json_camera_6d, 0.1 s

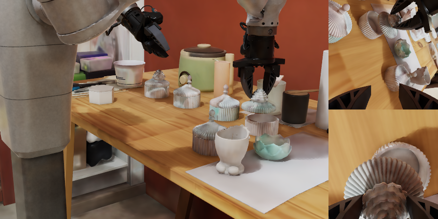R 251 -40 1121, 0 96 27, 93 -10 35, 41. L 3 -170 1231, 63 68 -38, 5 -52 -85, 38. Camera 377, 1 -96 -27
{"right": {"position": [0.251, -0.040, 1.121], "rotation": [-0.366, -0.254, 0.895, 0.931, -0.095, 0.354], "gripper": 0.041}, "left": {"position": [0.003, -0.170, 1.231], "rotation": [0.776, -0.517, 0.361, 0.046, -0.524, -0.850], "gripper": 0.038}}

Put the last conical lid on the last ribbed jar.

{"right": {"position": [0.264, -0.031, 1.140], "rotation": [-0.368, -0.257, 0.894, 0.930, -0.098, 0.355], "gripper": 0.000}, "left": {"position": [0.003, -0.170, 1.231], "rotation": [0.775, -0.518, 0.361, 0.046, -0.524, -0.850], "gripper": 0.039}}
